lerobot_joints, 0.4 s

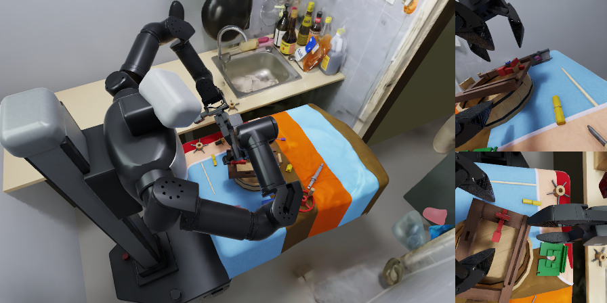R joints -71 -25 69 -119 -72 88 3, 333 36 135, 4 34 -94, 100 -5 2, 86. L joints 64 128 18 -108 -57 -5 39, 351 110 121, 2 -89 -46, 42 42 -80, 92. Camera 32 -555 1146, 23 53 -82, 92 -40 0
{"right_j1.pos": -71.1, "right_j2.pos": -25.5, "right_j3.pos": 69.2, "right_j4.pos": -119.3, "right_j5.pos": -71.9, "right_j6.pos": 87.9, "right_j7.pos": 2.6, "right_grip.pos": 93, "left_j1.pos": 64.0, "left_j2.pos": 128.2, "left_j3.pos": 18.0, "left_j4.pos": -107.8, "left_j5.pos": -56.7, "left_j6.pos": -4.8, "left_j7.pos": 38.9, "left_grip.pos": 100}

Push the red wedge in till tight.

{"right_j1.pos": -75.6, "right_j2.pos": -26.8, "right_j3.pos": 78.1, "right_j4.pos": -110.9, "right_j5.pos": -114.2, "right_j6.pos": 73.6, "right_j7.pos": -41.7, "right_grip.pos": 94, "left_j1.pos": 64.0, "left_j2.pos": 128.2, "left_j3.pos": 18.0, "left_j4.pos": -107.8, "left_j5.pos": -56.7, "left_j6.pos": -4.8, "left_j7.pos": 38.9, "left_grip.pos": 100}
